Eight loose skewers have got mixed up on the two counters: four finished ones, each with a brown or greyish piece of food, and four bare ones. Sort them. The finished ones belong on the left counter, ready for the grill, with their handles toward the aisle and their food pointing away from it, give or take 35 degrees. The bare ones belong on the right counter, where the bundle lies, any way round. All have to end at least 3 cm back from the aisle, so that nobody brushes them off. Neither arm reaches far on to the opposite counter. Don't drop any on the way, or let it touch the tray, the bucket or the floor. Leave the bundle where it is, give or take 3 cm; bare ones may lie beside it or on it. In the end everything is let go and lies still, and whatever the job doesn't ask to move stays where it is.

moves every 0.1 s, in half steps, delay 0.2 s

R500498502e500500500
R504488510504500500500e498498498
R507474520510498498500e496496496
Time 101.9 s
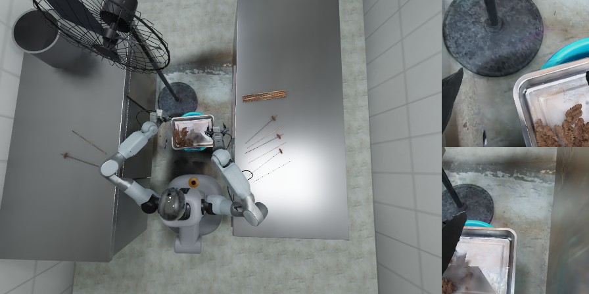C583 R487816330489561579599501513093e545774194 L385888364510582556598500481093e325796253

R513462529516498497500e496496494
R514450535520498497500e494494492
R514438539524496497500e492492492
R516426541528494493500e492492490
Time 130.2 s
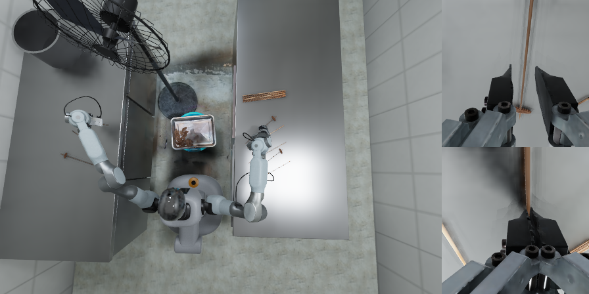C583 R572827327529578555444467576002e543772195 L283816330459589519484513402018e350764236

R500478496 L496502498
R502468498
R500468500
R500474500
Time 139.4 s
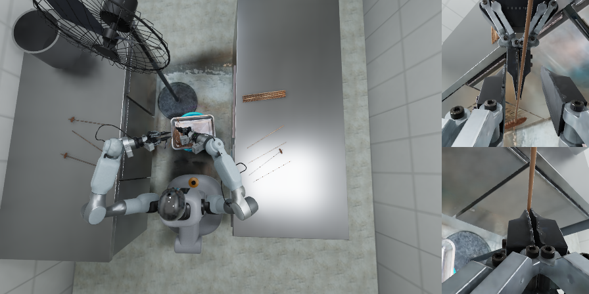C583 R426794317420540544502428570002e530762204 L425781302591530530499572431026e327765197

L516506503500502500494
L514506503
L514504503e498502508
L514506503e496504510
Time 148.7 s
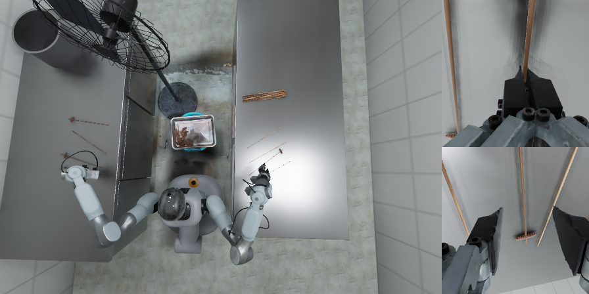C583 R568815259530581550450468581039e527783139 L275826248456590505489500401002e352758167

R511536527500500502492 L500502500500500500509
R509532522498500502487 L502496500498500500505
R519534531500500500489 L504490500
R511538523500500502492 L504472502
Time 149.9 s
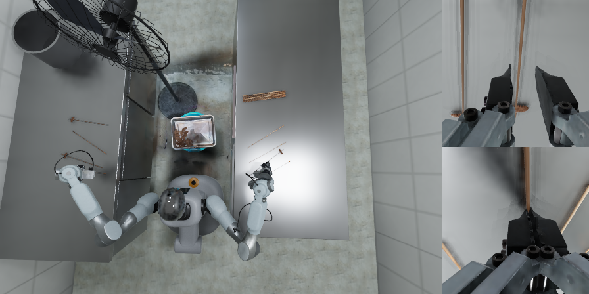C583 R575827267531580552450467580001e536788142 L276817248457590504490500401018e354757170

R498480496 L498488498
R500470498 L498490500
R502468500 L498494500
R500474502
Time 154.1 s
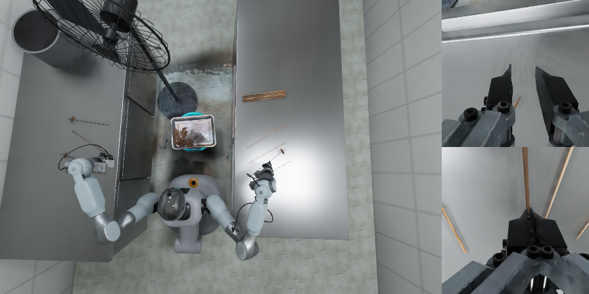C583 R575817267531580551451468581001e533783144 L319819272497597525480524405018e351757171

L504506502
L502504500
hold
hold
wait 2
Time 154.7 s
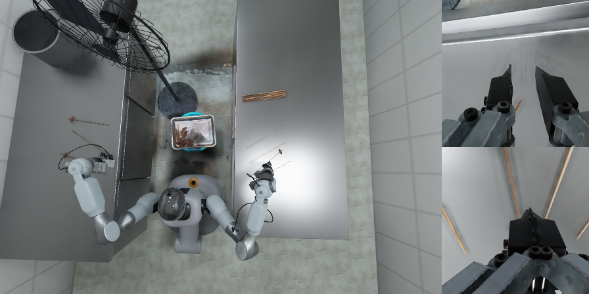C583 R575817267531580551451468581000e533783144 L320819272498597525480524405018e350757170

hold
R510512508500498500518
R519522517500496500518
R523530517500496502515
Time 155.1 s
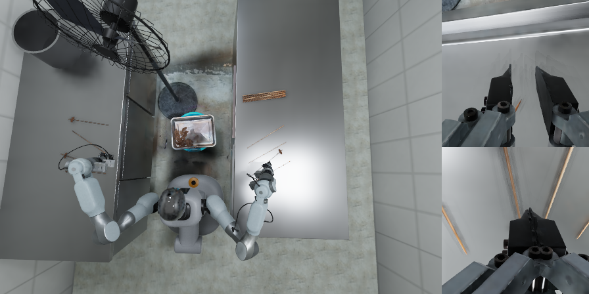C583 R576817267532580551450468581002e534784145 L320820272498597525480524405018e350757170

R521524515500496500505
R516518511
R508516504
R504516500
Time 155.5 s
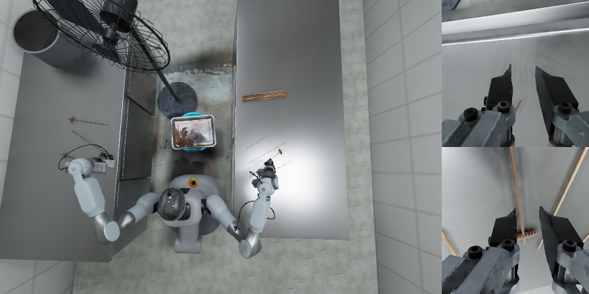C583 R579823271530580551448469580017e538786146 L320820272498597525480524405018e350757170

R500514500
R500514500
R502514500
R500516500e514516501
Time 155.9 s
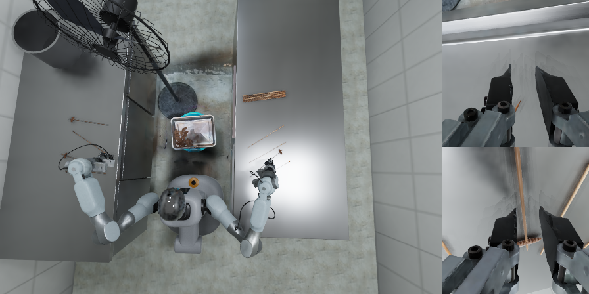C583 R580825271530580552448468579017e539788146 L320820272498597525480524405018e350757170

R500514500e514516501
R500510500
R500510500
R500510500
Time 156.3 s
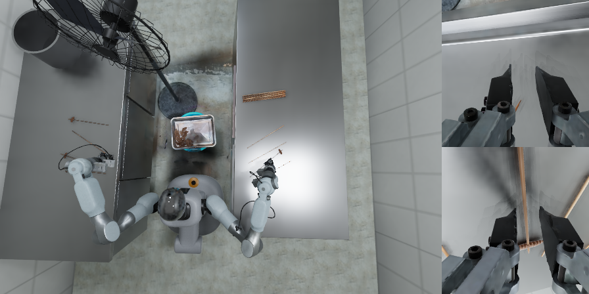C583 R580826271531579552448468579017e541790146 L320820272498597525480524405018e350758170

R500510500
R500510500
R500510500
R498510498
R498510498
R500510500
R500510500
R498508498
R498508498
R498510498
R502510496498500502483
R504512492498500502483
R502508494498498502491
R502504496
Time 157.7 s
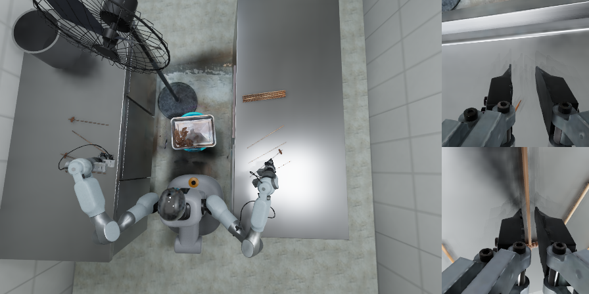C583 R580827270530580552448468579006e541790146 L320820272498597525480524405018e350758170

R502490496498508500500
R502474496498516500500
R504472496500528498499
R506472500502536498499
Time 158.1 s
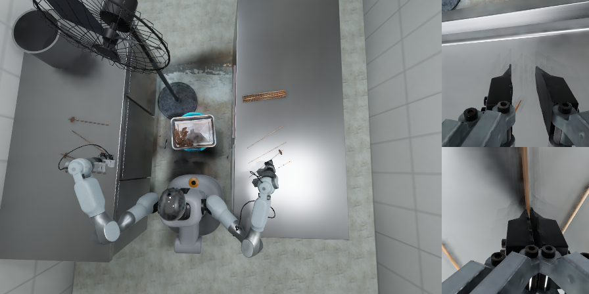C583 R580827270531581550451468581002e540789146 L320820272498597525480524405018e350758170

R500486500500520498499
R500492500e478478503
R502492500e484486499
R502494498
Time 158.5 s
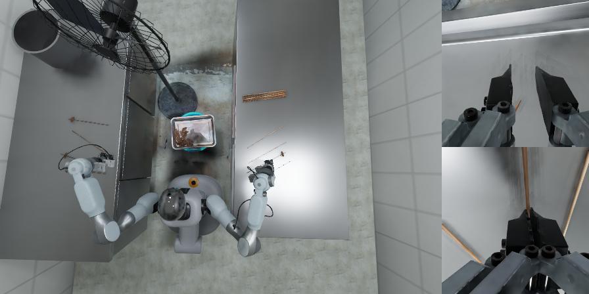C583 R581824270539581544466468588002e535781149 L320820272498597525480524405018e350758170

R500494500
R500494502
R500494502
R500494500
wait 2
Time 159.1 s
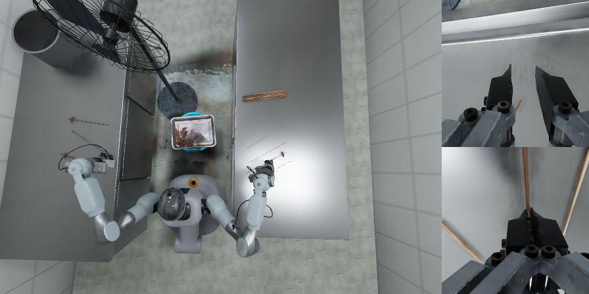C583 R581823269540581544466469589002e534780149 L320820272498597525480524405018e350757170

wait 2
R476484509 L518492505
R453466516 L536484510
R467474511 L526486505
R469476511500500502499e459462510 L532494505500502498505
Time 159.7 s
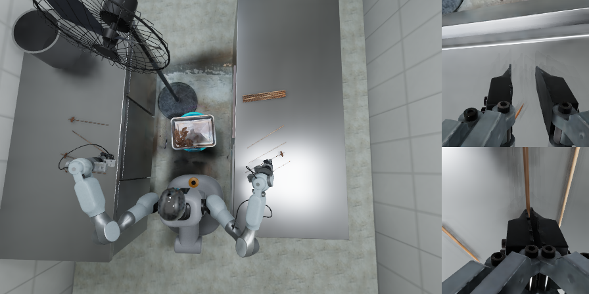C583 R577821271539581544466468588002e532778150 L322819273499597525480525405018e350757171

R453470514e447452516 L546502508502502492505
R451458516500500502499 L554502510502504492500
R447462518500496508499 L550502510505504488500
R447460518501496512499e467470521 L546502510505504484500
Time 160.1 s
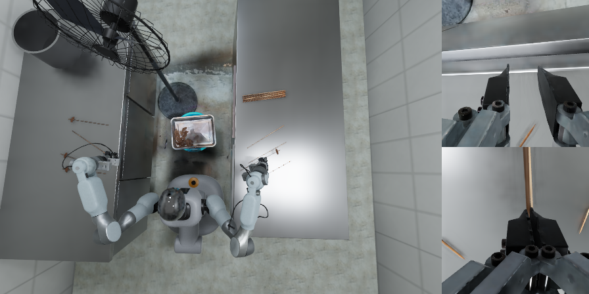C583 R566813274537581545466467588002e524770153 L332818275505596526480527406023e351757170

R447460520501496514499e461468520 L542504508505504482500
R471474511500498508499 L526504505504504490500
R469480513500496510499 L522504505504504490500
R447476518501494516499 L532504507505504484500
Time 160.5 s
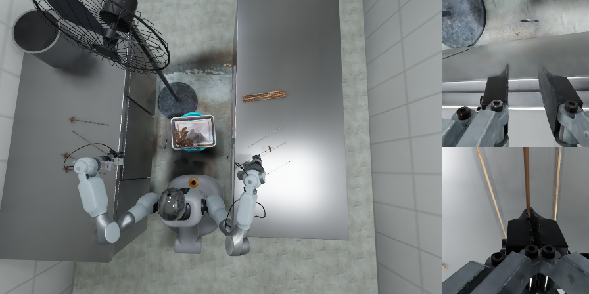C583 R556806277528584547466463586002e519765156 L340819277515594530481532407023e349758169

R441468521503494518499e479482519 L536504508505504482500
R465480512501496512499e475482513 L520504505504502490500
R469486511500498510499 L522502505505504488500
R449488516501496516499 L532502507505506484500
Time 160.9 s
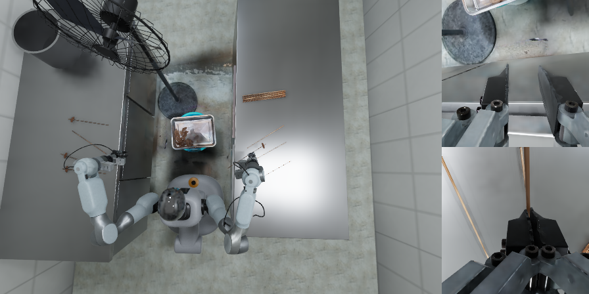C583 R545801281516586549467458584002e517763159 L346820278525591533482537409023e346760168

R437482521503494518499 L536504508505506482500
R463488512501496512499 L522502505504502490500
R463494514499496512499 L524500505504502490500
R443496519501494518499e491490516 L534496508505504484500
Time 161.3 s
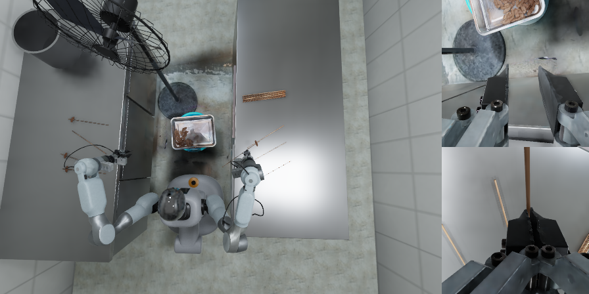C583 R535799283505586551468453583002e516761161 L351820279535587534484542411023e342762167

R433494523501492518499e491490516 L538498508507506482500
R463498512500496510499 L524500505505504488500
R461500512499498512499 L526498505505504488500
R443502517501496518499 L536492510507504484500
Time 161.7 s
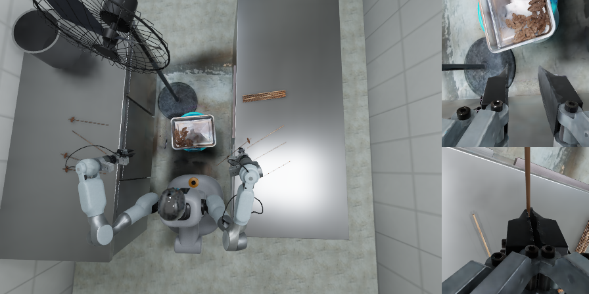C583 R523797287492585551470449581002e516760164 L358820281546581537486547413023e338764167

R433502523501492518499 L542492510507506482500
R459506512499494512499 L526496505502504490500
R459506512499496512499 L526494505502504490500e474516503
R441504517501496518499e497494512 L538486510507506486500e466522502
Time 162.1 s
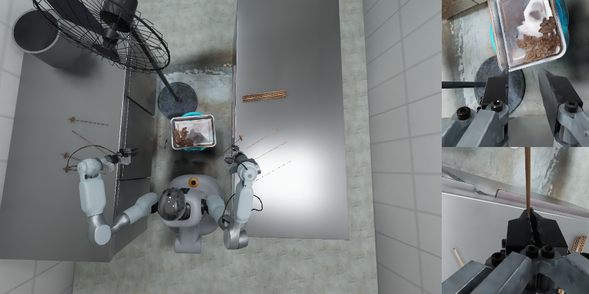C583 R513796291482583552473445579002e517760166 L364818283554575538489552415023e335766166

R429504521501492520499e499494516 L544484512509506482500
R459506512498496510499 L528490507504504490500
R459506512497496512499 L528490505504506490500
R441504517501494518499 L542480512507506484500
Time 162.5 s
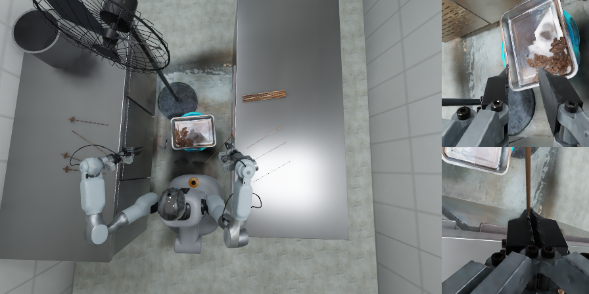C583 R501796294470580552476441577002e517759168 L371816285563567540492556418023e330770167

R433506521501492520499 L547478512507506482500
R457508512499496512499 L530488507504506490500
R457506512499496512499 L530484507504506492500e475514513
R439502517499494518499 L541474514507506486505e471516517
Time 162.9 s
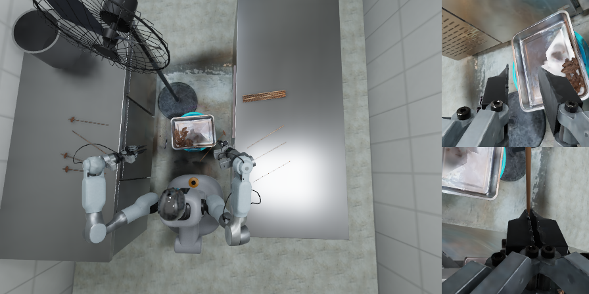C583 R489796298458575552480437575002e519759171 L379812287571558539495561421023e326772169

R431508519499492518499 L549468514509508484500
R459510512500496510499 L532482507504506492500
R457508510499496512499 L530480507504506494500
R441502517499494518499 L539468514506506490500
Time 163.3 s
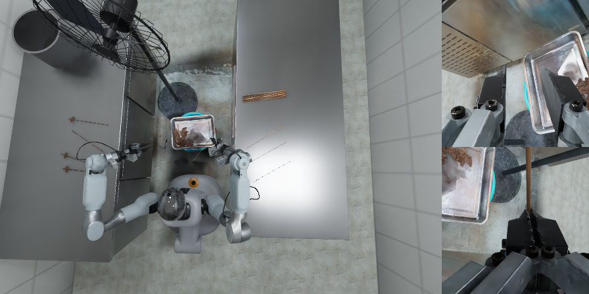C583 R479795301449569551484434574002e520759174 L386807289577550539497564423027e322774172

R431508519499492520499 L543462516507508488500e479508529
R457508512499494512499 L526476511504506492500e479512521
R457508510499494512499 L526474511504504492500
R439502517501494518499 L535464516504506492500
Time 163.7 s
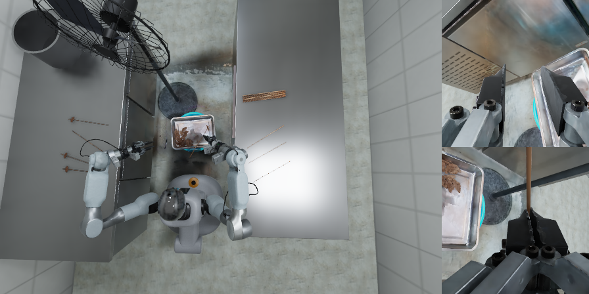C583 R467795305438562549489432572002e522758179 L394801292583543536498567426027e320774177

R429508517499492518499 L541460516506508492500
R457510510498494510499 L523474513504504494500
R457508510499494512499 L526474511504504494500e493502524
R441502517501494518499 L535464516504506494500e492500534
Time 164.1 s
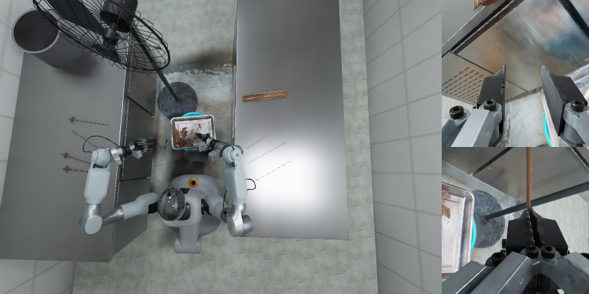C583 R455794308430554547494430571002e522758184 L401795294586538534499569428027e319774182

R429508517499492518499 L541458516504508494500
R456510510498494510499 L526472511504504496500
R456510510498496506499 L524476511504504498500
R447504516500496508499 L531470513502504498500
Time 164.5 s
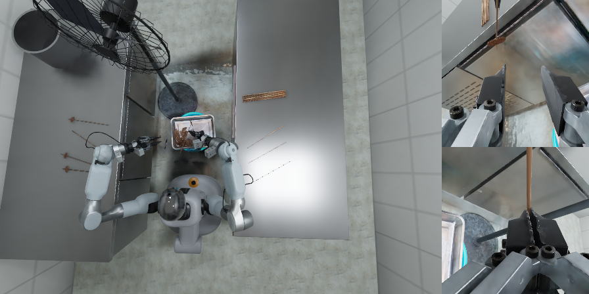C583 R445793312423545545499429570002e523758189 L407789296589533531499571429027e319773187

R445506514500496508499e500500534 L531470513502504498500
R457506512500498506499e505502528 L526476511
R478506505 L514488507
R482508503 L512488507e498502510
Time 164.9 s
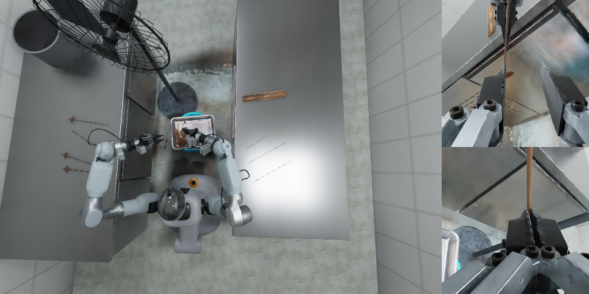C583 R434793315419540543502428570002e521757195 L413783298591530529498572430027e321771191

R480506507498500502499 L514488509502500500500e497500514
R478506507 L514484507
R484506507 L510488504
R486502505 L510490504
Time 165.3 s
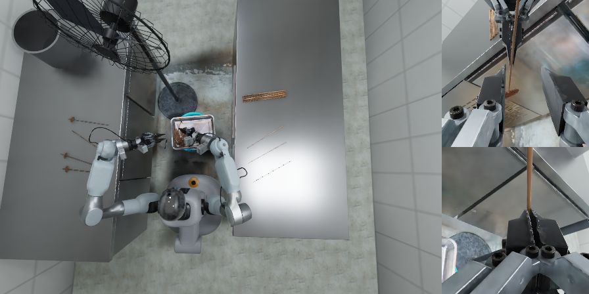C583 R430793316418539543502428570002e520757197 L415782299591530529498572431027e321770193

R488502505 L510492504
R488502505 L510492506
R488504505 L512490507
R492504506e506502510 L508494504
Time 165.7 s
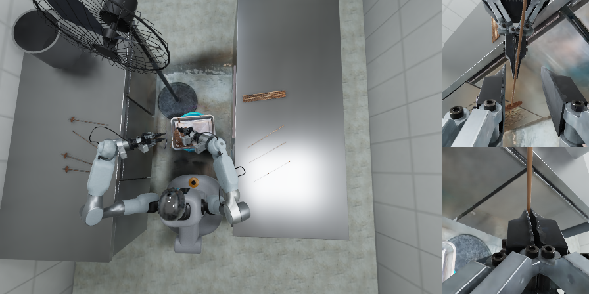C583 R427793317418539542502429570002e519756199 L417779300591530529499572431027e322769194

R498504504e508504508 L504498502
hold
hold
hold
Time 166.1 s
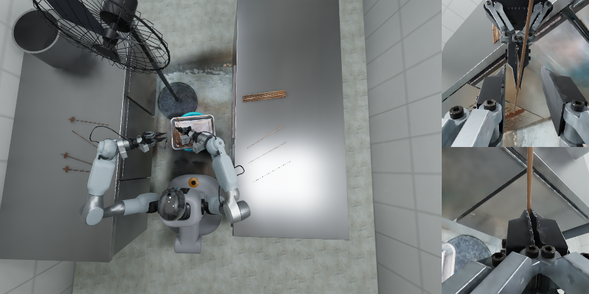C583 R426794317418539542502429570002e519756200 L418779300591530529498572431027e323769195

hold
L520508505
L534514508
L536520502
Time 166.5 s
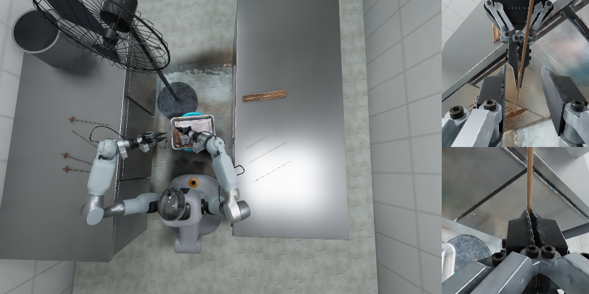C583 R426794317418539542502429570002e519756200 L419779301591530530499572431027e323768195

L524514501
L520510501500502500494
L520508503500502500494
L518510501500502500491
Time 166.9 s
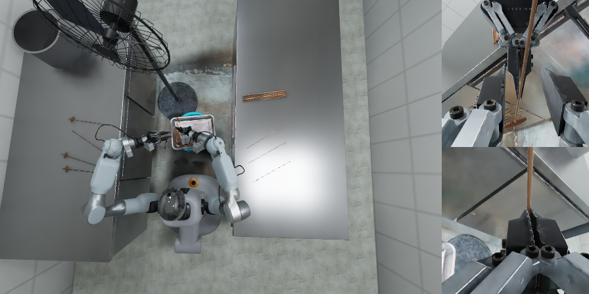C583 R426794317418539543502429570002e519756200 L425781303591530530499573431026e326766197

L516508501500502500493
L516508501
L516506501
L514506501
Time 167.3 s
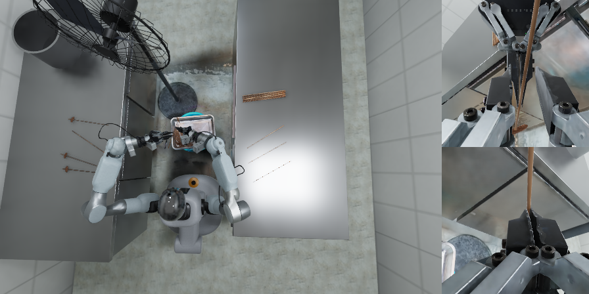C583 R426794317418539543502429570002e519756200 L427782303591530529498573431018e327765198

L508506498498500500494e494504506
L504504498498500500494e492506504
L500500496500502498492
L498500498500500498493
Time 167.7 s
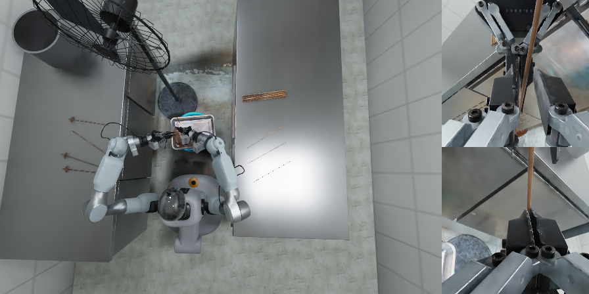C583 R426794317418539543502429570002e519756200 L430783304591531529498572431012e328765200

L498500498500500498495
hold
hold
hold
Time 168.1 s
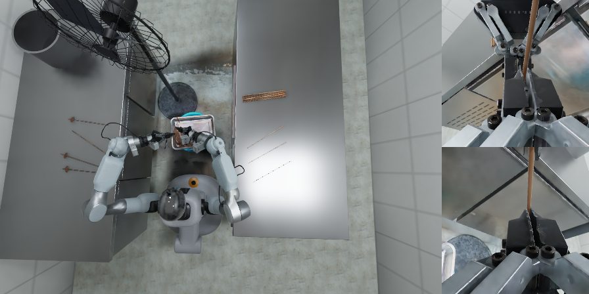C583 R426794317418539542502429570002e519756200 L430783304591530529498572431002e327765200

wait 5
R500500500500500500514
R500500500500500500514
R500500500500498500511
hold
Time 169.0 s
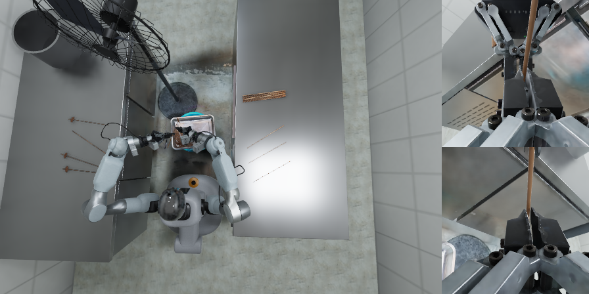C583 R426794317418539543502429570007e519756200 L429783303591530529499572431002e327766200

R498498498
R496496498
R498498498
R512492493500500502505 L476500503
R525488485500500502505 L452500504
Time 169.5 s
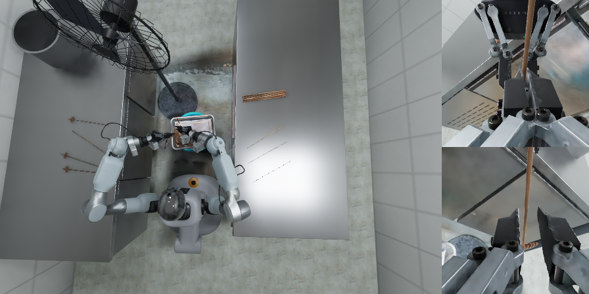C583 R426794317418539542502429570015e520757200 L429783303591530529499572431002e326766200

R529486485500500502509 L435500517500498502500
R527490485500498500507 L431504521502498504500
R523492489 L437504523502498504500
R516492493500498502506 L437508525500496510500
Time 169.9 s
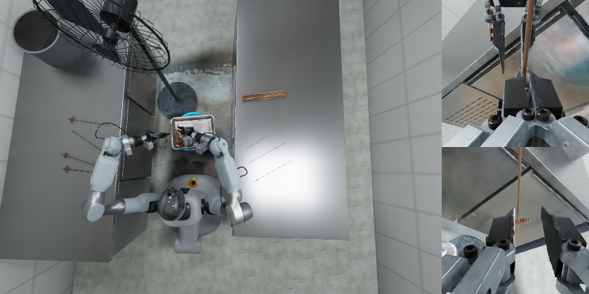C583 R431792314417539541502429570024e523758198 L418785305590532529496572431002e323768200

R514492493502498504505 L435510527499496516500
R514492495 L429508531501496516500e493508514
R508496494 L457504522502496510500e491508512
L457502520499494512500
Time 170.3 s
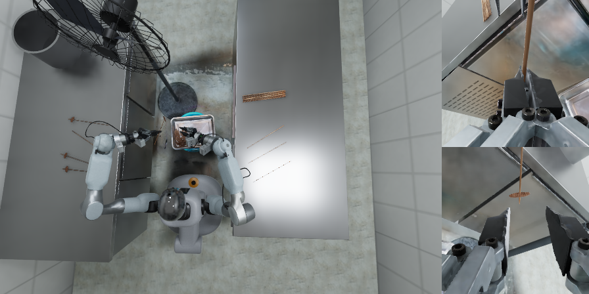C583 R434790313416537541503428570029e525759196 L405788309586541529490571431002e322770201

L443510521499496522500
R500504500 L439508527501494524500
R500504500 L439508529503492524500
L435510527501492526500
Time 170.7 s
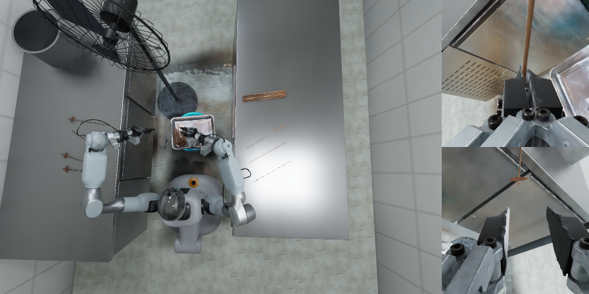C583 R434789313416537541503428570029e526759196 L395790313580552531483569430002e322769203

L439510525501494524500
L439508527501494522500
L435512529501492524500
L439510527501492524500
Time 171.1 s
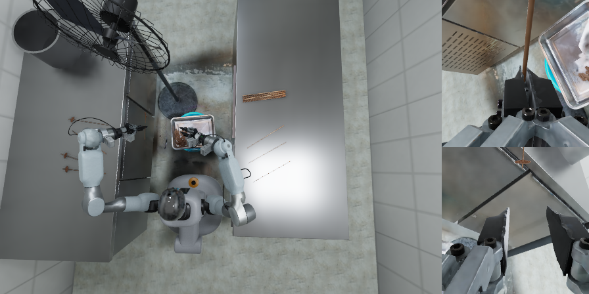C583 R434789313416537541503428570029e526759196 L383793316569563534475566429002e326767205

L439508525501492524500
L435510527501490524500e513494519
Re508504504 L437510525499490522500e511496519
Re508506504 L441510523499490522500
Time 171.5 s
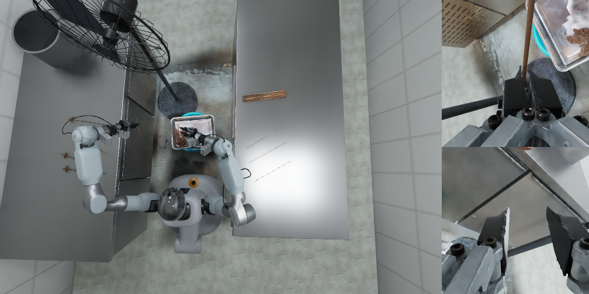C583 R434789313416537541503428570029e526759196 L368797322553576538467560427002e329765209

L435510525501490524500
L437510523499490524500
L435512523499490522500
L435512523499490522500
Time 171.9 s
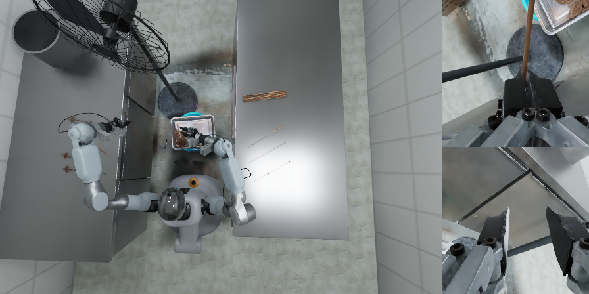C583 R434790313416537541502428570029e527760196 L354800326538583540463553424002e332764212

L433512521499488522500
L435510521497488524500
L435510521497488522500
L435512519497488522500
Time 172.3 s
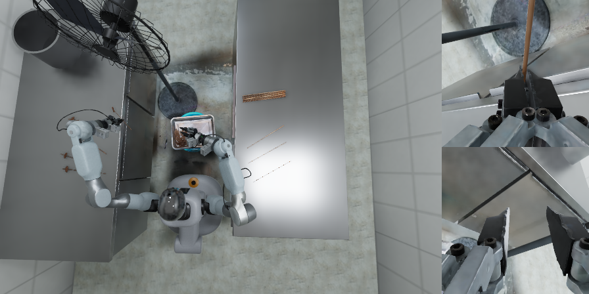C583 R434790313416537541502428570029e527760196 L340803330521589541460546420002e336762216

L433512519497486522500
L435512519497486522500
L435512519497488522500
L433510519495488520500
